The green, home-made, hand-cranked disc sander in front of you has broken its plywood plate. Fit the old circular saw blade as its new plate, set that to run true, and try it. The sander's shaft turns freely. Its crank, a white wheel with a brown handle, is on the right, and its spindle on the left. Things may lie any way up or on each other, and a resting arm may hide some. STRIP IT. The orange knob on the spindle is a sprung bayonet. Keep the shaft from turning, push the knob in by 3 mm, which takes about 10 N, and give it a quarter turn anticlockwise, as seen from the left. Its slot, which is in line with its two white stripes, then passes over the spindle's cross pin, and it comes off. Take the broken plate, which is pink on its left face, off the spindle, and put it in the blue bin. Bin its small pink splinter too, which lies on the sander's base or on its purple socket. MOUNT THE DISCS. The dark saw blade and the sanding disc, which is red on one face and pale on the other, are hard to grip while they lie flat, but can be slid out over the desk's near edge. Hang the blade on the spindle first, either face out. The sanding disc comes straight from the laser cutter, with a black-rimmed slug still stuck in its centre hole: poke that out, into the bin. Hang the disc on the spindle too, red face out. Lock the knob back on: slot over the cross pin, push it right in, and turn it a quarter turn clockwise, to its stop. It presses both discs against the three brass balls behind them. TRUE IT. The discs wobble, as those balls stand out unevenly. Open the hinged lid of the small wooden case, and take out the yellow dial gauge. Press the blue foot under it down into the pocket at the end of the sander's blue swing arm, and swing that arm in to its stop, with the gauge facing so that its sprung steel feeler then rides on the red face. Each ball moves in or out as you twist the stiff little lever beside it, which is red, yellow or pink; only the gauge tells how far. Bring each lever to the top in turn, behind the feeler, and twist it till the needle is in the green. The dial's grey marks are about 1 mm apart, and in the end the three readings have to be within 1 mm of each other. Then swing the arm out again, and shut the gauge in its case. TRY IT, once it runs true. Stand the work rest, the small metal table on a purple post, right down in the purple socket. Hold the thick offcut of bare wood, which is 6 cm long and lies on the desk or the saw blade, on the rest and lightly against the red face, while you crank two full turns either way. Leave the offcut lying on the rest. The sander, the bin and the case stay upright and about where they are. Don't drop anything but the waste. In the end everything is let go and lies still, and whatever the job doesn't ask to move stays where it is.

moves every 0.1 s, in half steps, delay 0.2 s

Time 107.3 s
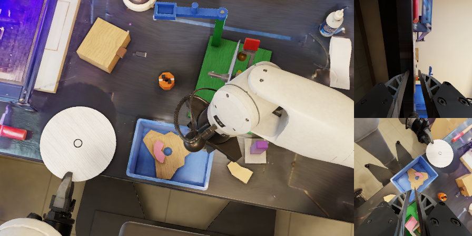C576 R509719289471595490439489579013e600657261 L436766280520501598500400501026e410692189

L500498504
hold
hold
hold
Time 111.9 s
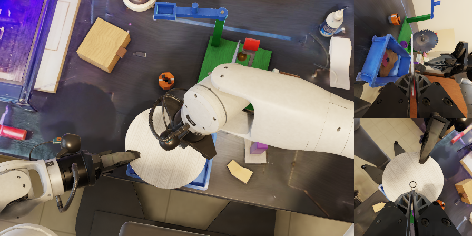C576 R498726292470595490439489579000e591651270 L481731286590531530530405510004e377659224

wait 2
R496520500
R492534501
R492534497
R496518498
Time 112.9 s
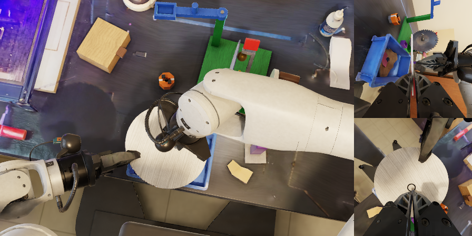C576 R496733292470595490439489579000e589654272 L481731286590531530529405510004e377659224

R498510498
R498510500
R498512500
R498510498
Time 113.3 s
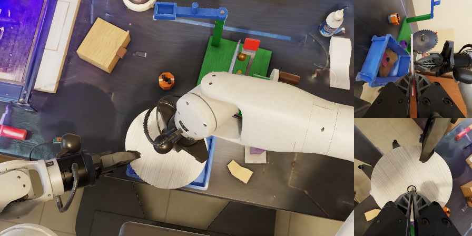C576 R495735291471595490439489579000e588655272 L481731286590531530529405510004e377659224

R498508498
R498504500
R500502500
hold
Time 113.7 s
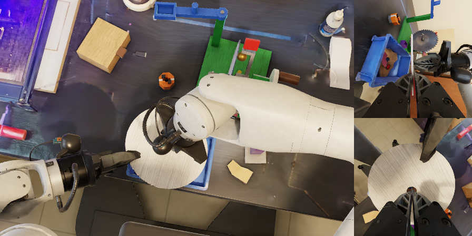C576 R495737291471595490439489579000e588656272 L481731286590531530529405510004e377659224

hold
R514474503500502504500
R527448507501504506500
R529442511503504506500
R537450510503508514500
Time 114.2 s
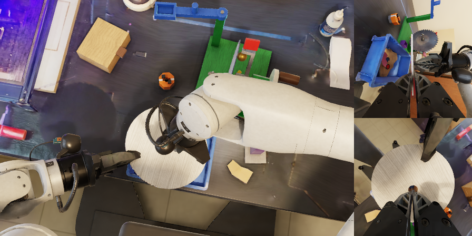C576 R496736291470595490440489579000e589656272 L481731286590531530529405510004e377659224

R549454511504512524500
R547464511504512520500
R547468509502510518500 L498478518507506507496
R550464515504510522500 L494456537512512515496
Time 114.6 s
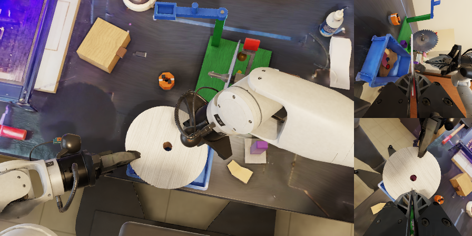C576 R505724294458591495447481583000e601653259 L481731286590531530529405510004e377659224

R556466520504514520500 L493446547514512517496
R556470518504514520500 L492456543512508517496
R559472524506512521500 L494460541510506519496
R561474524506512519500 L494462539510506519496
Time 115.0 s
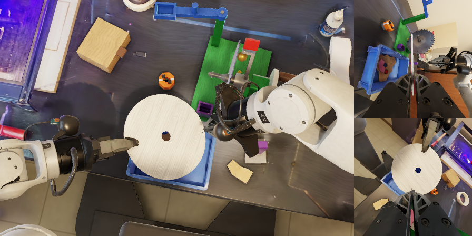C576 R516717297445584501458471586000e611653244 L480723292589538525539408501004e377658223

R563478528506514517500 L496464539510506521496
R563482530506514519500 L498468538509504525496e495488531
R564484532506514519500 L500466536508504523496
R566490531506514519500 L501474530508504523496
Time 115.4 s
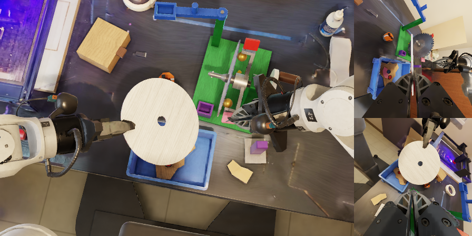C576 R528712302434574509470462587000e615653230 L479716300583551524553415495004e377657226

R566496533506514519500 L503476530508502523496
R566500533504514518500 L505476528508502521496
R564508532504514520500 L507478527508504521496
R564514534504516520500 L509480527508502523496
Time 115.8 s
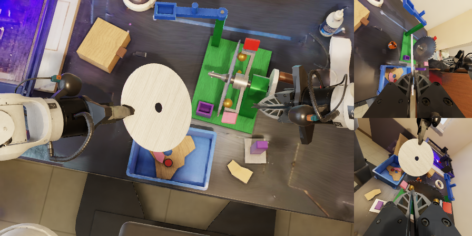C576 R541710308425563519484454587000e616654222 L479711306574563525567426490004e376655233

R561520530502516518500 L511480525508502523496
R559524530502514518500 L516484522508504523496
R559532530502516520500 L521486524510504523496
R555534528502516518500 L522488522510504523496
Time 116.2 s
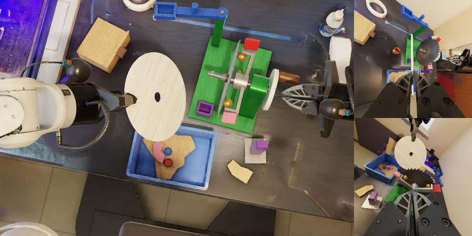C576 R553712315419550529500450587000e616655221 L481708311562573527578439487004e377652244

R553540527502514516500 L528492519510504523496
R553542529502514518500 L534498519510504523496
R553544527500516518500 L536500516510504521496
R532528515499510510500 L548508519511504525496
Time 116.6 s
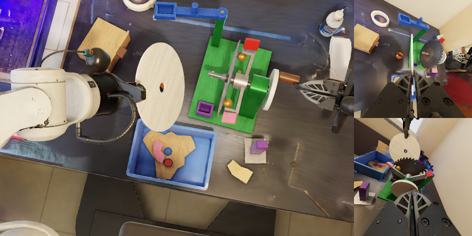C576 R564718321416538539516449584000e616658224 L485706315550581532587454482004e382645260

R510512503 L559518522513504529496e584472614
L552516513510506521496e571488587
L553524509506506519496
L550526519508502523496
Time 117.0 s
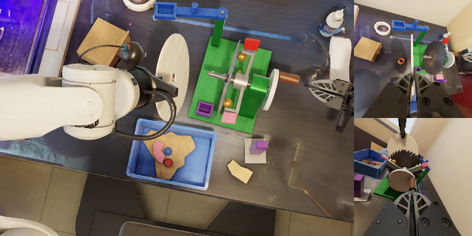C576 R569723324416532543524450583000e615661228 L495708320536585538593471477004e395638279

L554524517508504521496
L531514509503504512496
Re499512494 L523512508503502510496
Re499512494 L522514514503498512496
